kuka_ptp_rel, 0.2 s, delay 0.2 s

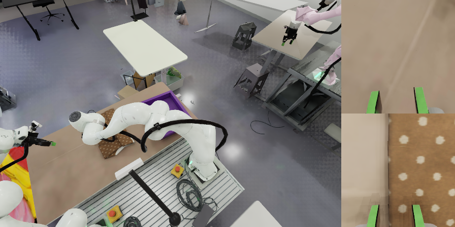R joints 44 44 5 -73 -11 123 55, 536 145 27, 15 -1 -99, 1 -100 1, 35. L joints 36 13 -30 -110 -25 114 73, 584 380 129, -4 -49 -87, -80 -50 32, 35. Camera -212 -10 1081, 47 -33 -82, -57 -82 0

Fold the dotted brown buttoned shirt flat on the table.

R: PTP_REL {A1 0.00, A2 0.25, A3 -0.08, A4 -0.35, A5 -0.02, A6 0.60, A7 0.04}
R: GRIP(34.6)
L: GRIP(35.0)
